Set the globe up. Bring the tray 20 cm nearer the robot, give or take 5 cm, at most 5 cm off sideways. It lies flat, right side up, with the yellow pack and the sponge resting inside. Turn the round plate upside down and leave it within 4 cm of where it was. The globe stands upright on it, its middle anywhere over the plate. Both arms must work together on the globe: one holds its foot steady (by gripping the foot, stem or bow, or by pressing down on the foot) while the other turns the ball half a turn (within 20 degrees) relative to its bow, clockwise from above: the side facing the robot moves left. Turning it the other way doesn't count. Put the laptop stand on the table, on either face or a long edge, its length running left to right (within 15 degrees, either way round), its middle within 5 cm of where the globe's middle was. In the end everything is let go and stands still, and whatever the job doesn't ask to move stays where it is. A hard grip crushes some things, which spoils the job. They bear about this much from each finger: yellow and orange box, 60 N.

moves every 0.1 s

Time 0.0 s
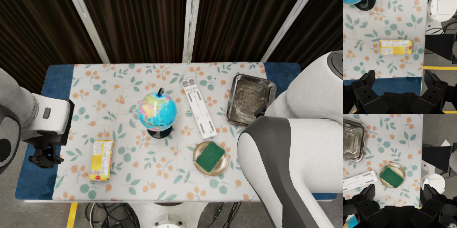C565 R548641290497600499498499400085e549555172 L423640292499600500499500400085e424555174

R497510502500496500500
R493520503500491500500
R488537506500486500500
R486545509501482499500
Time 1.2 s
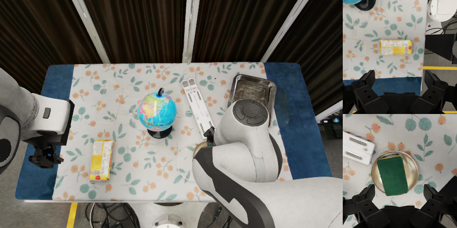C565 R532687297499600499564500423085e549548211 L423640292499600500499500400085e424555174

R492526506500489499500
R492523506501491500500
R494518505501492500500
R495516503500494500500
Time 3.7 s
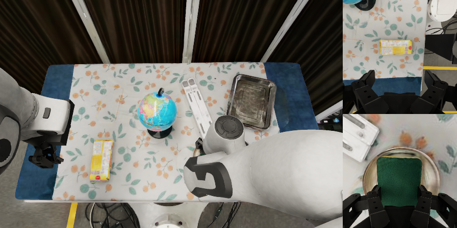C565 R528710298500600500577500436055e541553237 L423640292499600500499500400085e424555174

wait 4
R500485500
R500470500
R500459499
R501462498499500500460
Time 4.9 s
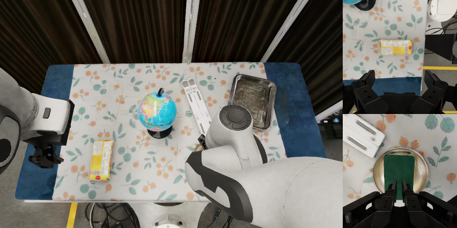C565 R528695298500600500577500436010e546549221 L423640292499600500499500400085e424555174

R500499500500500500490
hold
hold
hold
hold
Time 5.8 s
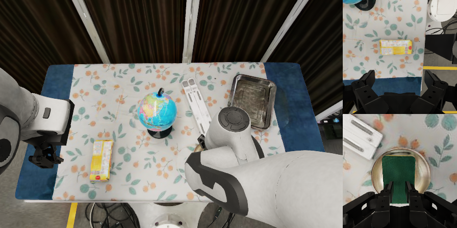C565 R528698298500600500575500433022e545549225 L423640292499600500499500400085e424555174

R499501501500501500540
R499500501500500500540
R499500500500500500540
R499500500500500500536
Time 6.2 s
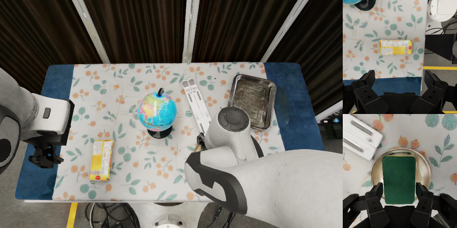C565 R528699299500600500574500433058e545550226 L423640292499600500499500400085e424555174

R500500500500500500527
R500500500500500500518
R500500500500500500509
hold
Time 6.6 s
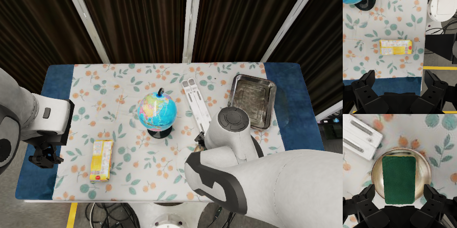C565 R528699299500600500574500433085e545550226 L423640292499600500499500400085e424555174

hold
R500511500
R500523500
R500527500500499500500
R499520502
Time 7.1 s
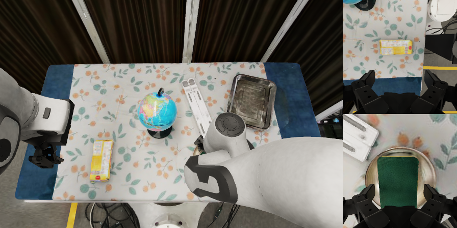C565 R528706298501600499575499433085e542552234 L423640292499600500499500400085e424555174

R499510502
R500507501
R500505500500499501460
R500501501500499501460
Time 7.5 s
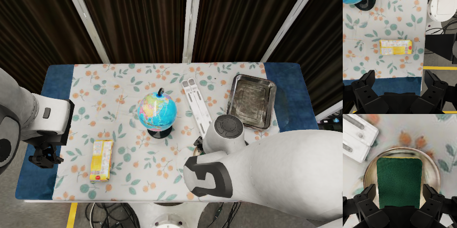C565 R528710299500600500575500434077e541554238 L423640292499600500499500400085e424555174

R500499501500500500460
R500499500500500500460
R501500499500500500460
R501500499500500500460
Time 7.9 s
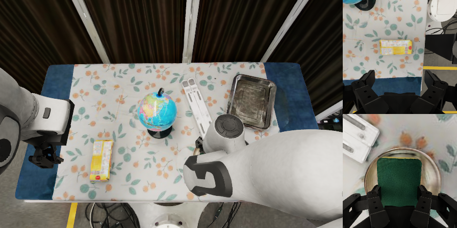C565 R528710299500600500575500434055e541554238 L423640293499600500499500400085e424555174

R501500499500500500460
R500500500500500500460
R500500500
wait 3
R500485500
R500470500
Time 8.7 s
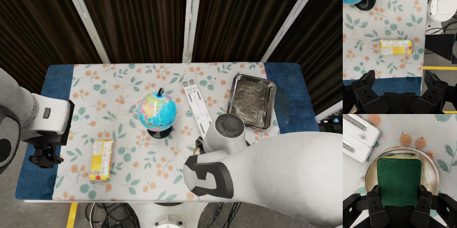C565 R528706299500600500575500434055e542553235 L423640293499600500499500400085e424555174

R500459499
R501461498
R501481499
R501496500
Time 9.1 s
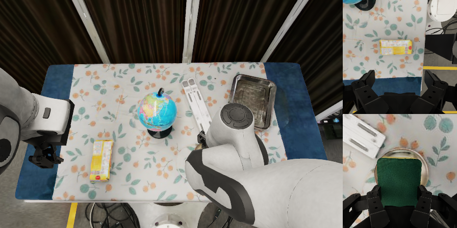C565 R528694299500600500575500434055e546548220 L423640293499600500499500400085e424555174

R500505500
R500502501
hold
hold
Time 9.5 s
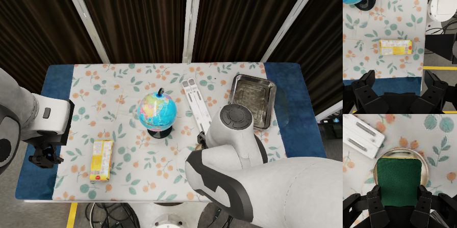C565 R528695299500600500575500434055e546549221 L423640293499600500499500400085e424555174

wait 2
R506500509500504500490
R512500517500508500490
R521501530499512500490
R525502536499515500490
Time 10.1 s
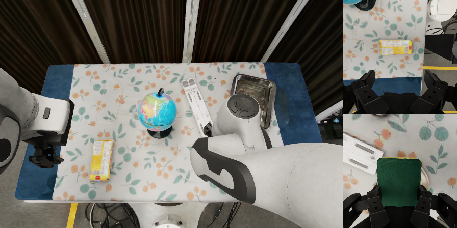C565 R535694307500600500565500424055e546550227 L423640293499600500499500400085e424555174

R529501542500517500490
R530501543500518500490
R531501543500518500490
R530501544499518500490
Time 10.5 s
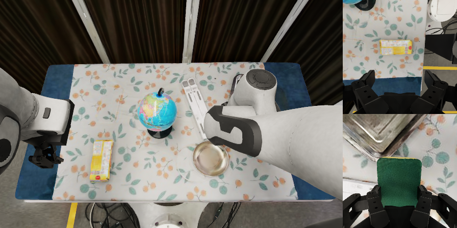C565 R548695325500600500542500409055e547554239 L423640293499600500499500400085e424555174

R530501544499518500490
R530501545499518500490
R530501545500519500490
R530502545500519501490
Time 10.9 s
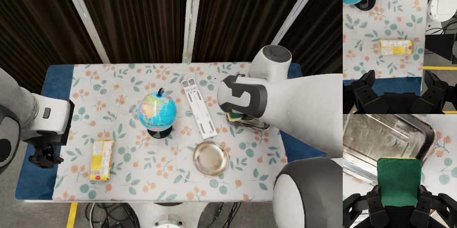C565 R561695343501600500514500401055e548560251 L423640293499600500499500400085e424555174

R529501544500518501490
R529501543500518501490
R527501540499516500490
R525502538499515500490
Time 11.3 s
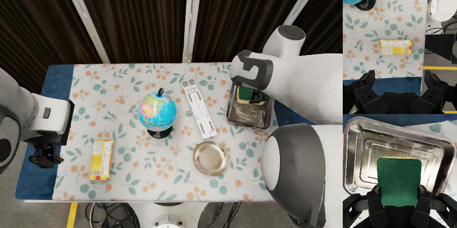C565 R572695359500600500491500400055e550568262 L423640293499600500499500400085e424555174

R520504532500513500490
R516505526500510501490
R510512517500507501490
R508517515500505500490
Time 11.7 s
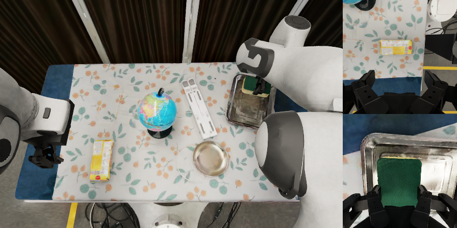C565 R580698370500600500474500403055e552577270 L423640293499600500499500400085e424555174

R503522508
R500522504
R499518501
R500515501
